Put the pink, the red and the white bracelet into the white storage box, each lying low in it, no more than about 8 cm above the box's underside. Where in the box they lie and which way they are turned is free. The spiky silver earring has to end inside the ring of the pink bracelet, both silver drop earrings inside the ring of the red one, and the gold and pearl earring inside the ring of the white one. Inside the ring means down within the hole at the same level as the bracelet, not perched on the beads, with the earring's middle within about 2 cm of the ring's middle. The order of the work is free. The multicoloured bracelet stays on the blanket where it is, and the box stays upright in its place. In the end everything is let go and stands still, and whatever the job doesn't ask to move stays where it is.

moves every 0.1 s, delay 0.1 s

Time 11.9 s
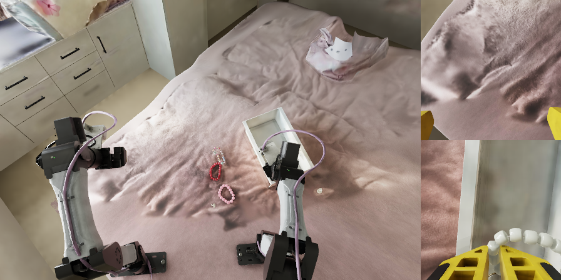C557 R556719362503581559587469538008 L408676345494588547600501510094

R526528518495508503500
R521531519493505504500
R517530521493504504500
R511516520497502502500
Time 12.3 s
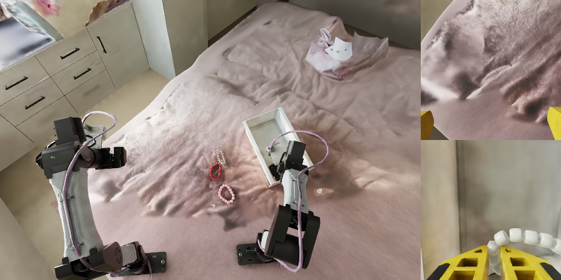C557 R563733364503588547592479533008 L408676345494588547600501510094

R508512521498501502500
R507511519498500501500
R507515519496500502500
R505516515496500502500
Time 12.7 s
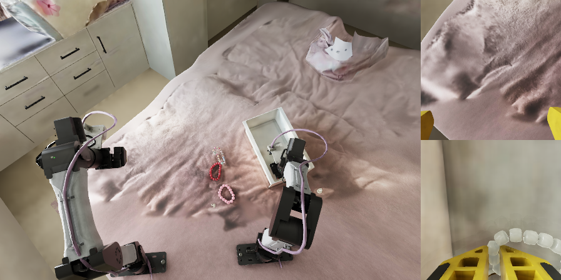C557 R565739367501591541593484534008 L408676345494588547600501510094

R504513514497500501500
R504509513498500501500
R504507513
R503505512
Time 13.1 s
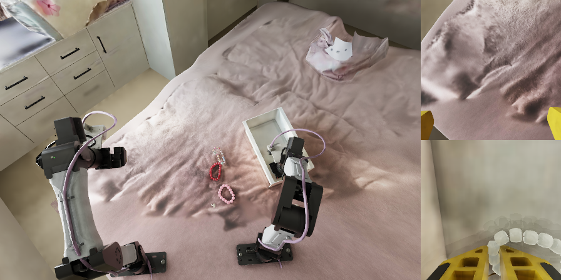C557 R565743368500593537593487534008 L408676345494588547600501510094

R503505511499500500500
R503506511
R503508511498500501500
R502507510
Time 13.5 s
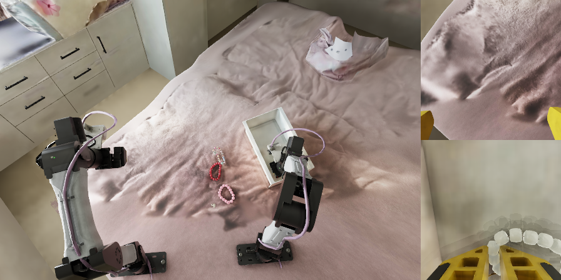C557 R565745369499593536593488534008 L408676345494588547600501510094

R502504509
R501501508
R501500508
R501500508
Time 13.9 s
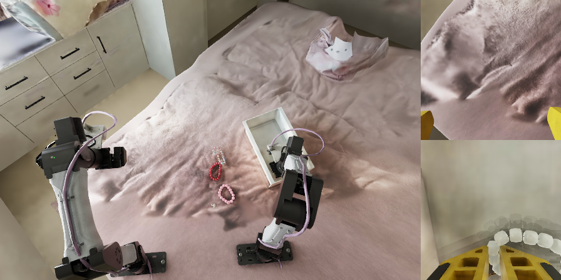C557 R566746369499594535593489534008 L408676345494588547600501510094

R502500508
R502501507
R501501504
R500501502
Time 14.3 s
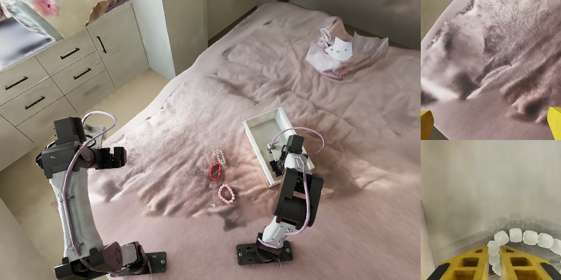C557 R566746371499594535593489534008 L408676345494588547600501510094

hold
hold
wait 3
R500500500500499500514
R500500500500499500512
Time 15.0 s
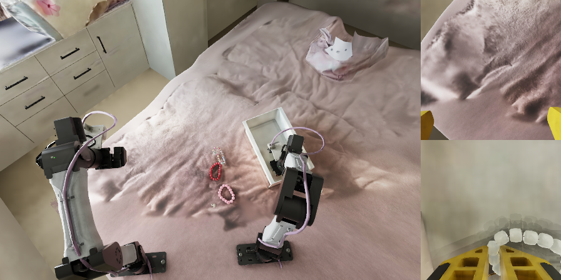C557 R566746371499594535593489534010 L408676345494588547600501510094

R500500500500500500507
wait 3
R500490495503500498500
R500480492506501497500
R500469488508508498500
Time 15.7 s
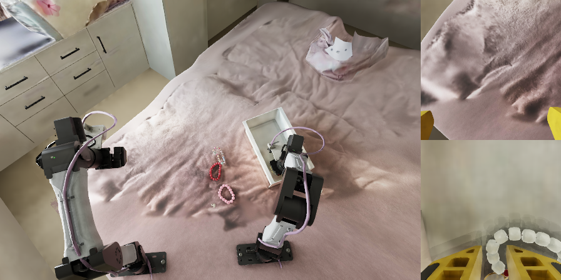C557 R566745371499593537593488534020 L408676345494588547600501510094

R499461486510516499500
R497461485510522502500
R495465481508525504500
R488468479508526506500
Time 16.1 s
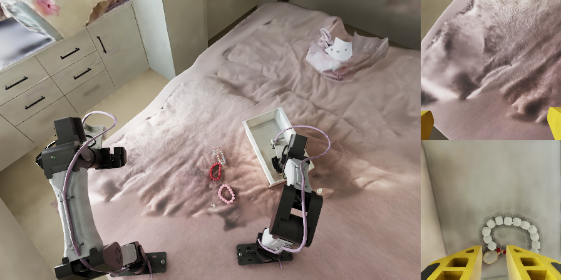C557 R566730370506587549597484516020 L408676345494588547600501510094

R481469480508525507500
R472475481507523509500
R468480483506521511500
R464490484503519512500
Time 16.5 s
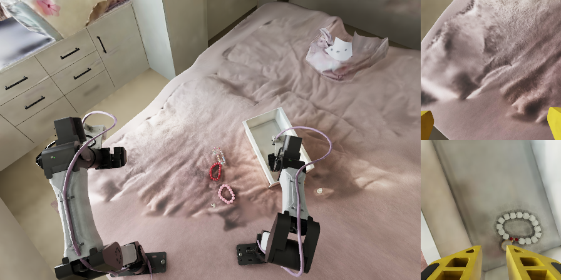C557 R559720367508582557600491499020 L408676345494588547600501510094

R463497486501518513500
R462503488498517513500
R462506489497517513500
R463507490496517512500
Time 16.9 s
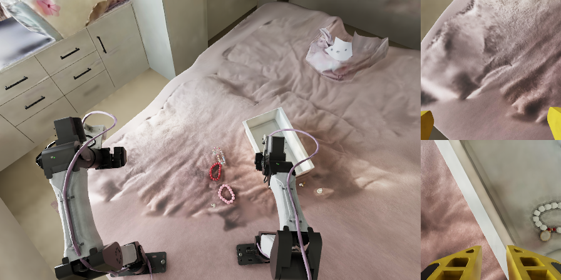C557 R544717365503582558599505488020 L408676345494588547600501510094

R464506493496517511500
R465505495495518509500
R466503498495518508500
R466500499496519508500
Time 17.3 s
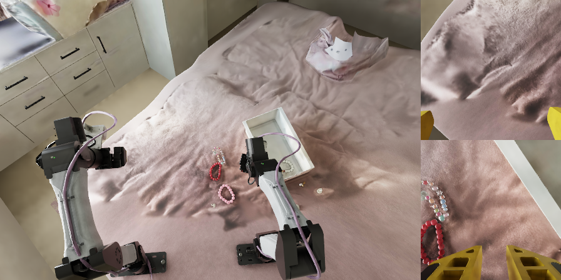C557 R527720363497586551596517477020 L408676345494588547600501510094

R467499499497519507500
R466501499497520506500
R466501500497520505500
R467502501498521506500
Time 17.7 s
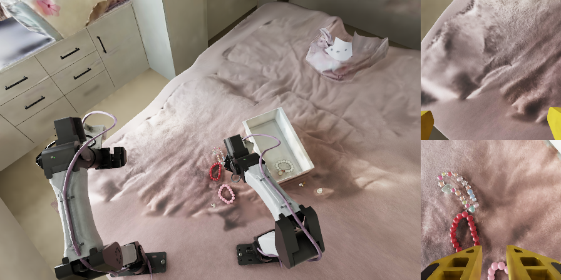C557 R513721363495588547590524464020 L408676345494588547600501510094

R470502501498521506500
R482501500500518504500
R486502501500517503500
R488503502500516503500
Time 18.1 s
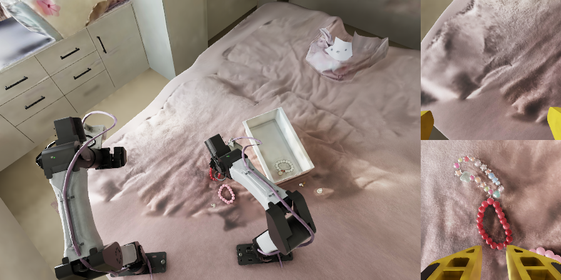C557 R503723363495590544583528452020 L408676345494588547600501510094

R486503504500514503500
R488503503500512502500
R493503503500510500500
R496503504500507498500
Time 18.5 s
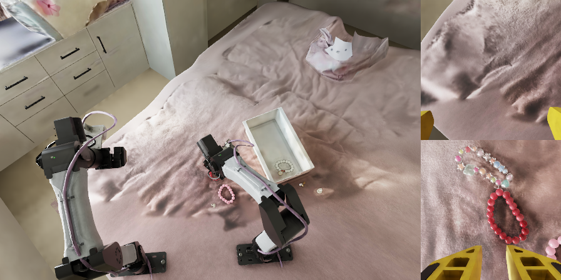C557 R497725363494591542576531443020 L408676345494588547600501510094

R499504504500505497500
R500504503500504496500
R500504502500503496500
R499504502500503496500
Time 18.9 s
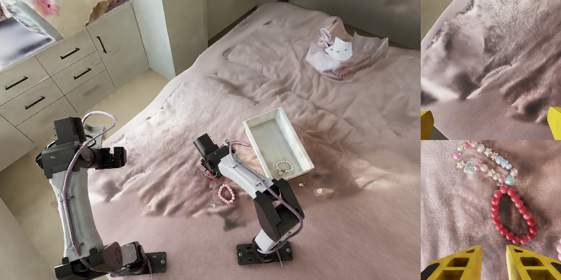C557 R495727364495592540573530439020 L408676345494588547600501510094

R500503501501503496500
R502501501501502496500
R503499500502502496500
R504498501502501496500
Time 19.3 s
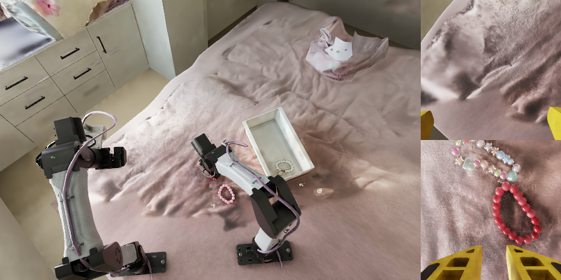C557 R494728365496592539573529438020 L408676345494588547600501510094

R504498501502501496500
R504498501502501495500
R504498500502501496500
R504499500501501497500
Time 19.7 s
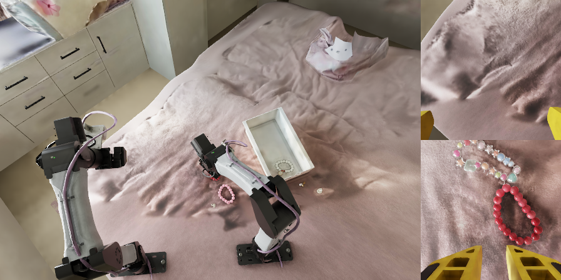C557 R494728365497592540573529438020 L408676345494588547600501510094

R504500499
R503500499
hold
hold
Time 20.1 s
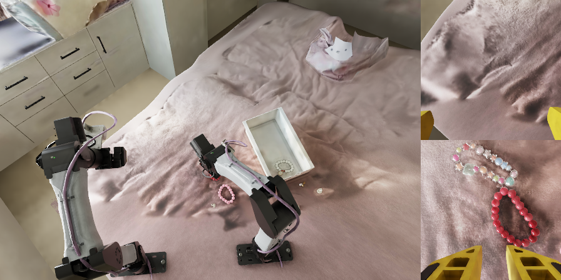C557 R495728365500591540573528438020 L408676345494588547600501510094

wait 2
R502506506497506500500
R504512513495513500500
R506519518493518500500
R510523518492521500500
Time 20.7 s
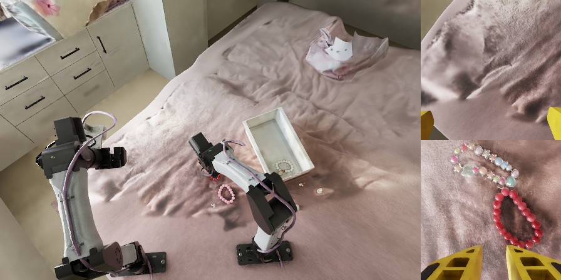C557 R494730367502592538570526433020 L408676345494588547600501510094

R512523515492522501500
R511521512494520501500
R508517508496517501500
R507515505496512500500
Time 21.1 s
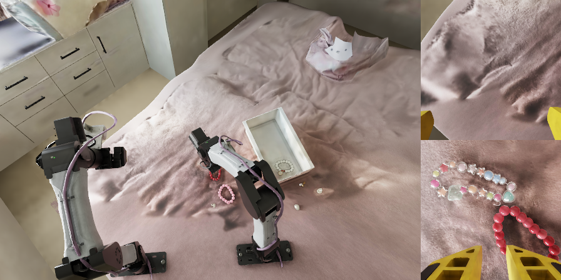C557 R496737372509595531555521419020 L408676345494588547600501510094

R506513504497508500500
R506512504497506499500
R506512503497504499500
R505511503497503499500
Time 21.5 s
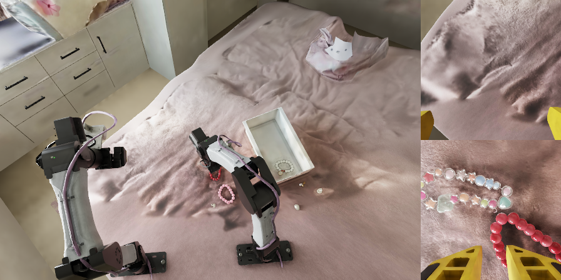C557 R496740373511596527549519415020 L408676345494588547600501510094

R506511503497503499500
R506511503497503499500
R505509503497502499500
R504506502
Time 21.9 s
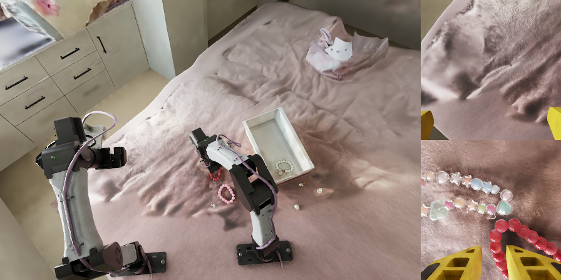C557 R497743374512596525547517414020 L408676345494588547600501510094

R503504502
R504503501
R504504500
R504504500
R503504500
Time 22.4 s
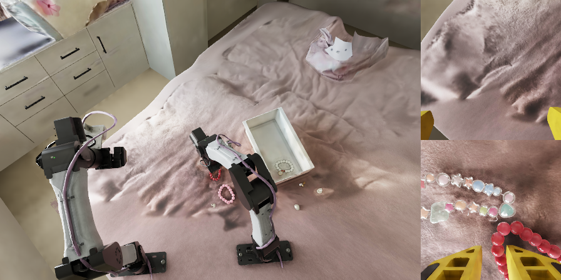C557 R497743374513596525547516413020 L408676345494588547600501510094

R502502499
R500501499
hold
hold
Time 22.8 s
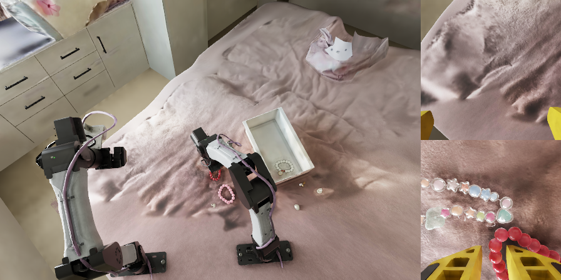C557 R498744375513596524546515413020 L408676345494588547600501510094

hold
R499500499500500500495
R499500500500500500495
R499500500500500500494
R499500500500500500494
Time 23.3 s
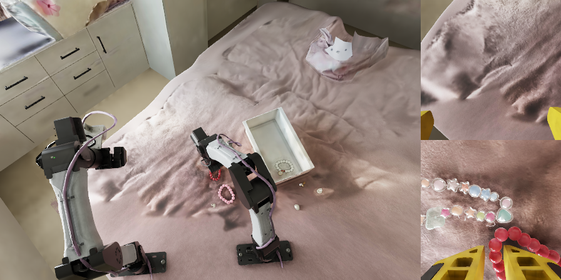C557 R498744375513596524546515413015 L408676345494588547600501510094

R500500499500500500495
R500501499500500500495
R500501500500500500495
R500500500500500500495
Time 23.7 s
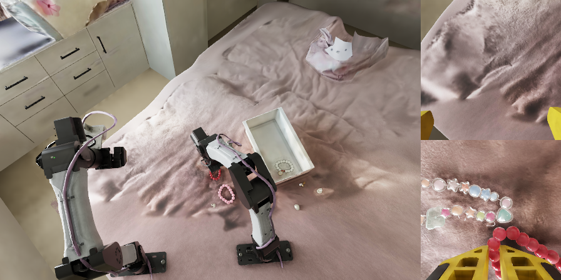C557 R498744374514596524546515413008 L408676345494588547600501510094

R500500500500500500495
R500501500500500500495
R500501500500500500507
hold
hold
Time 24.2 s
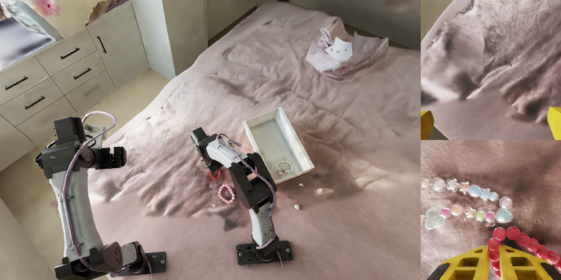C557 R498744374514596524546515413008 L408676345494588547600501510094

hold
R499490499503500502500
R498479498505499503500
R499468496507492504500
R500457496508484505500
R500464497507485504500
R499476499505489503500
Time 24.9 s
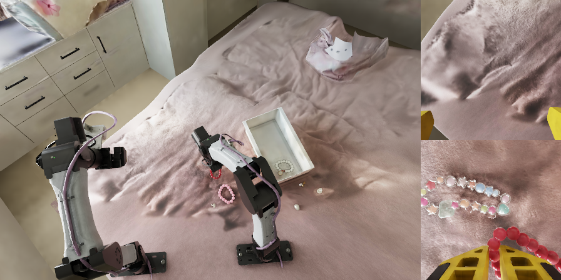C557 R498735374508595530553522418008 L408676345494588547600501510094

R500491498502493501500
R501497497500496500500
R501496498501497501500
R501495498501497501500
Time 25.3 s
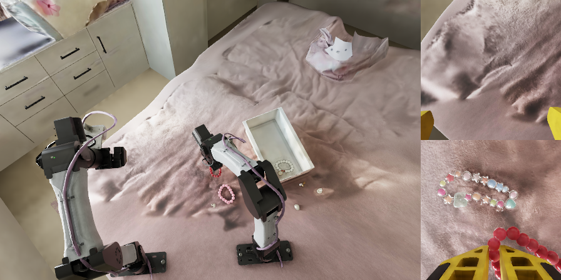C557 R497734374506595531556522420008 L408676345494588547600501510094

R501495499
R501493500
R500494501
R500497500
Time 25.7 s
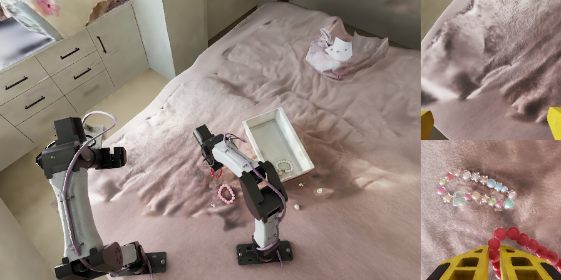C557 R498733373505595531558523422008 L408676345494588547600501510094

hold
hold
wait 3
R501490499503493500500
R501479498505485501500
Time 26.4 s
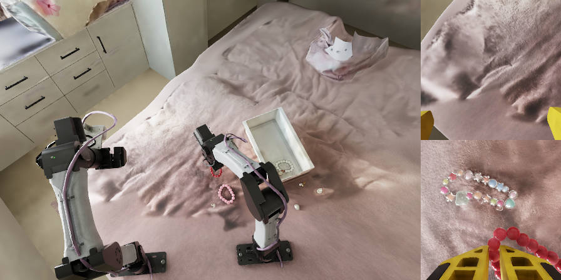C557 R498733373504595532558524422008 L408676345494588547600501510094

R505468498508479501500
R507462500510476501500
R514465501510475498500
R520470501510475496500
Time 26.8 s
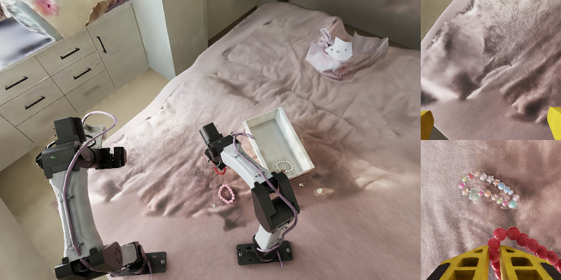C557 R501722372495591541572532438008 L408676345494588547600501510094

R527478502509475494500
R530482503509476492500
R532487505508477491500
R533490506508477490500
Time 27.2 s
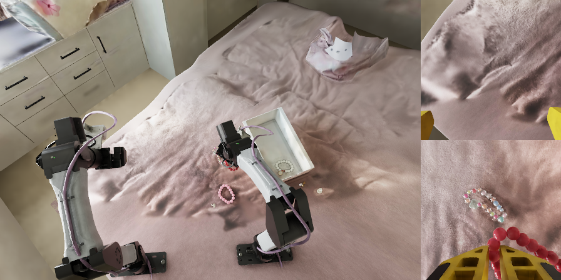C557 R513715372492588547584531455008 L408676345494588547600501510094

R534494507507477489500
R535495508507477488500
R534495509507477488500
R533495509507477487500
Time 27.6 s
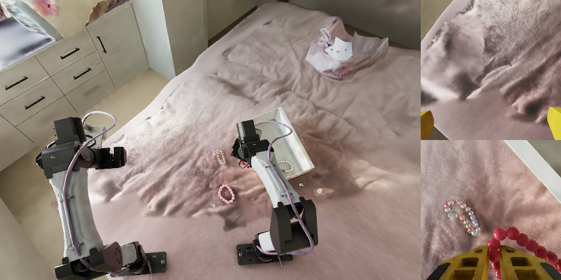C557 R525715373493587549592524470008 L408676345494588547600501510094

R534495509508477487500
R534495509508477486500
R534496510507478486500
R533496512507478486500
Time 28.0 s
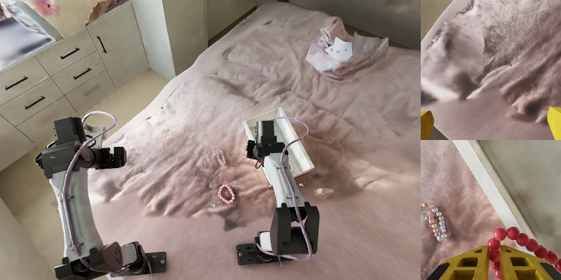C557 R541714375497585552599511489008 L408676345494588547600501510094

R533501513505477486500
R533506514504476486500
R530516516501475487500
R526523518499474487500
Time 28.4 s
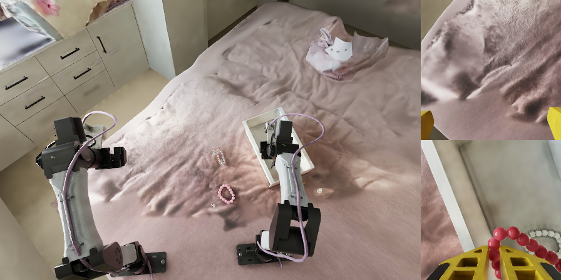C557 R554716376499584554600497506008 L408676345494588547600501510094

R520528520498472489500
R516528522498470490500
R510526523498470490500
R506523524499471490500
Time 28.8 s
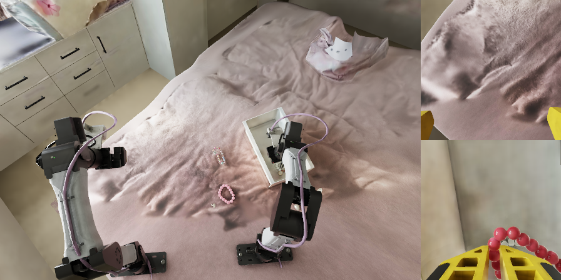C557 R561728379496589546595489531008 L408676345494588547600501510094

R502521523499474492500
R500519521499479495500
R500515518499485497500
R499513516499490499500
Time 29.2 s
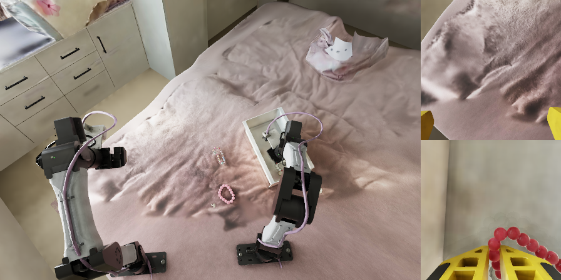C557 R561735382493591540585484550008 L408676345494588547600501510094

R499511515500494501500
R498511514500496502500
R497510513499497503500
R497507512500498503500
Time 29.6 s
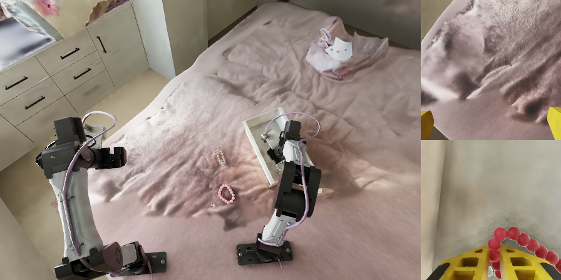C557 R562739383493592538583485554008 L408676345494588547600501510094

R497506512500498503500
R497508511500498503500
R497510511499498503500
R496509511499499503500
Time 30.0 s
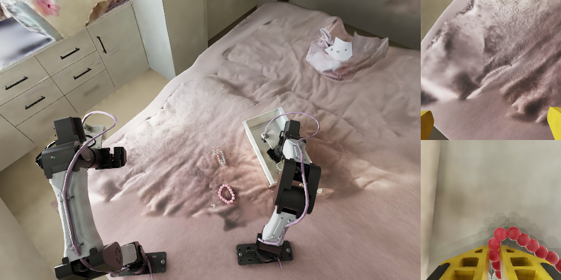C557 R562740384492593536582486555008 L408676345494588547600501510094

R496505510500499503500
R497502510
R497501509
R497502509
